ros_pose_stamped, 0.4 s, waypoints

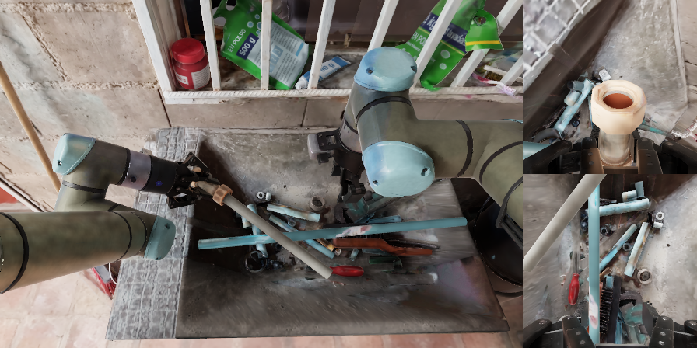R 418 -184 298, 0 -1 -100, 100 7 0, 60. L 458 105 225, 17 -72 -67, 60 -47 65, 33. Camera 78 2 892, 53 -2 -85, -2 -100 2
right_pose: {position: {x: 0.4179, y: -0.1837, z: 0.2976}, orientation: {x: 0.681, y: 0.732, z: -0.004, w: 0.005}}
right_gripper: {position: 0.0603}
left_pose: {position: {x: 0.4583, y: 0.1048, z: 0.2251}, orientation: {x: 0.855, y: 0.324, z: -0.055, w: 0.402}}
left_gripper: {position: 0.0325}

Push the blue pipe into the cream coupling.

right_pose: {position: {x: 0.4133, y: -0.1866, z: 0.2807}, orientation: {x: 0.681, y: 0.732, z: -0.004, w: 0.005}}
right_gripper: {position: 0.0598}
left_pose: {position: {x: 0.4547, y: 0.1014, z: 0.2226}, orientation: {x: 0.908, y: 0.216, z: -0.144, w: 0.329}}
left_gripper: {position: 0.0002}
